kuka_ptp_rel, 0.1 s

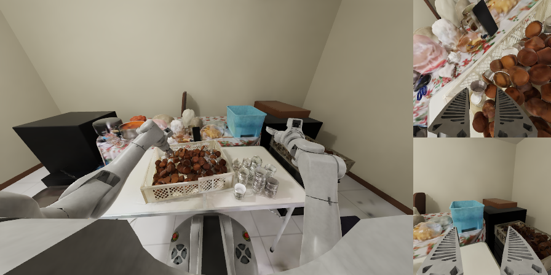R joints -83 1 15 -139 -1 -58 -1, 390 -410 325, 95 -29 -14, -29 -96 0, 119. L joints 48 28 23 -93 28 73 -50, 476 308 131, 64 3 -77, -43 -81 -39, 65. Base. Camera -244 24 601, 89 0 -46, 0 -100 -1

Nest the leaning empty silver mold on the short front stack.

L: PTP_REL {A1 -0.89, A2 -0.32, A3 0.49, A4 1.70, A5 0.05, A6 -0.13, A7 0.13}
L: GRIP(65.5)
